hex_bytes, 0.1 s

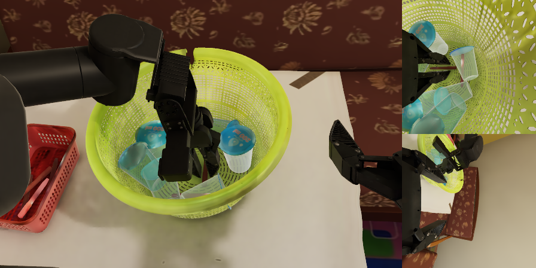R 176 413 351, -16 28 95, 99 -1 17, 108. L -74 674 456, 9 100 2, -99 9 8, 20. Camera 698, -9 77 63, 99 12 0

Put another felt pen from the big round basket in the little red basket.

800800800800800800000800800800800800800EB3
